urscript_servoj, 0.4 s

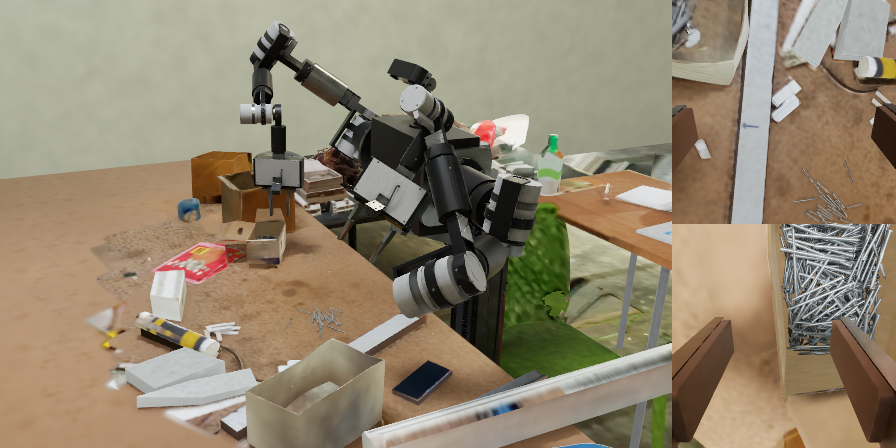R joints 36 78 -24 -101 122 71 15, 345 -225 144, 1 1 -100, 88 -48 1, 42. L joints -12 49 -51 -115 91 -128 74, 374 476 303, 56 -1 -83, 52 -77 36, 74. Camera 857 1677 822, -32 -88 -34, -94 34 0
servoj([0.6204, 1.3663, -0.4119, -1.7583, 2.1373, 1.2360, 0.2553]) # right
rq_move(111) # right
servoj([-0.2103, 0.8555, -0.8838, -2.0151, 1.5876, -2.2370, 1.2922]) # left
rq_move(0) # left

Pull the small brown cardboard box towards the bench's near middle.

servoj([0.5849, 1.4049, -0.4068, -1.7319, 2.1206, 1.2352, 0.2129]) # right
rq_move(112) # right
